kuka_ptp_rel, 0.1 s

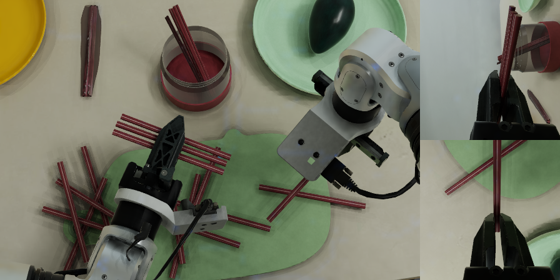R joints -85 -51 99 35 18 -28 77, 311 -150 64, -10 7 -99, 70 71 -2, 5. L joints -46 38 -94 -29 31 74 20, 323 28 102, 93 -36 -1, 3 12 -99, 3. Camera 26 -20 833, 36 2 -93, 0 -100 -2

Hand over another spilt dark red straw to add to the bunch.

R: PTP_REL {A1 -2.76, A2 3.41, A3 0.74, A4 -2.75, A5 1.09, A6 13.49, A7 0.19}
R: GRIP(0.0)
L: GRIP(0.0)
